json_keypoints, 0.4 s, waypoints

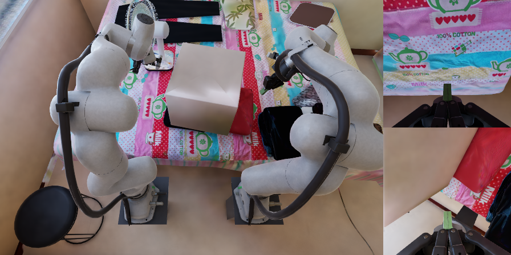R 411 -314 330, -18 49 -85, 25 -82 -52, 0. L 571 327 285, 6 33 -94, -100 8 -3, 0. Camera -195 35 1133, 45 -1 -89, 0 -100 1
{"right": {"points": [433.3, -372.7, 432.5, 409.0, -305.8, 335.4, 414.0, -322.1, 324.9]}, "left": {"points": [564.5, 286.4, 397.4, 561.2, 327.4, 284.2, 581.1, 325.7, 284.8]}}

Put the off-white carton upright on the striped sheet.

{"right": {"points": [466.2, -379.9, 413.1, 430.5, -297.2, 333.1, 436.5, -310.6, 319.2]}, "left": {"points": [573.6, 282.0, 406.6, 546.5, 299.0, 290.5, 565.8, 304.1, 288.5]}}
